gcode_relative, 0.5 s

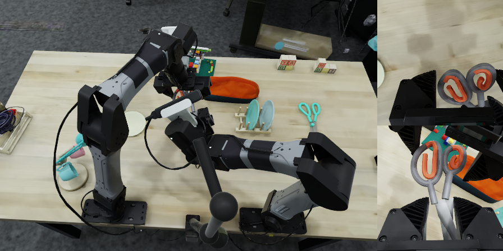R 287 18 166, 91 10 -40, 28 -87 42, 37. L 362 39 173, 19 -21 -96, -13 -97 19, 93. Camera -196 0 869, 53 3 -85, 6 -100 0

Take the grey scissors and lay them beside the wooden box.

T1 G91 G1 X0.0 Y0.0 Z0.0 A0.0 B0.0 C0.0 S0.0
T2 G91 G1 X-0.2 Y0.1 Z-0.6 A0.1 B0.1 C0.0 S93.4
